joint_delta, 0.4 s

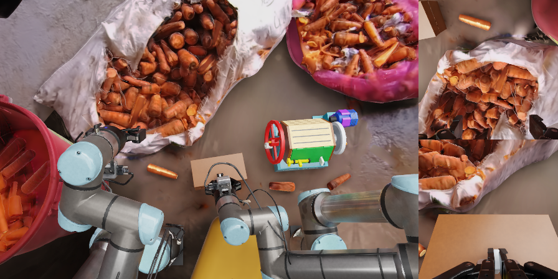R joints 5 -76 -138 -54 53 -93, 260 59 152, 59 8 -80, 14 -99 0, 9. L joints 71 -126 112 -103 -82 -15, 376 351 425, 49 -1 -87, 3 100 0, 88. Camera 136 112 1256, 24 -1 -97, -2 -100 1

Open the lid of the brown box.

R294441657444742295491
